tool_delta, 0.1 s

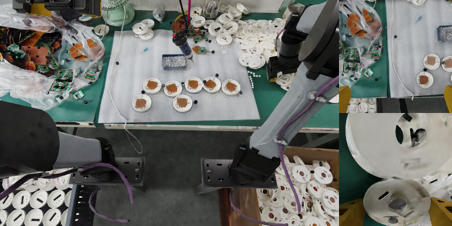R 423 532 416, 39 92 -2, 91 -39 -10, 59. L -212 246 369, 3 88 48, 100 -1 -4, 93. Camera 768, 0 89 45, 100 0 0

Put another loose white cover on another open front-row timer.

R501500497500500500496 L500500500
